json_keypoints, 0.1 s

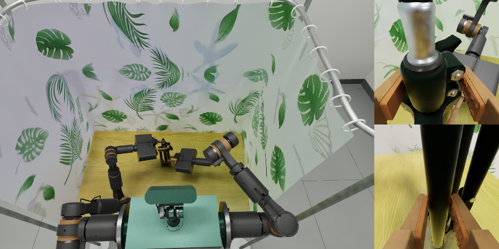R 414 42 128, 27 91 -31, 96 -28 -1, 17. L 429 67 269, 25 -93 -27, -97 -26 -1, 38. Camera -158 -48 1303, 57 -1 -82, -2 -100 0
{"right": {"points": [382.2, -67.0, 164.9, 396.9, 47.7, 127.9, 431.9, 37.3, 127.6]}, "left": {"points": [398.8, 178.6, 301.5, 400.8, 59.5, 268.8, 457.0, 74.6, 269.3]}}

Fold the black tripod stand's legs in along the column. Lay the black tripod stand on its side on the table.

{"right": {"points": [382.9, -66.0, 164.4, 400.3, 47.9, 127.3, 429.9, 39.2, 127.4]}, "left": {"points": [398.2, 177.7, 303.6, 418.7, 63.2, 272.1, 438.0, 68.4, 272.3]}}
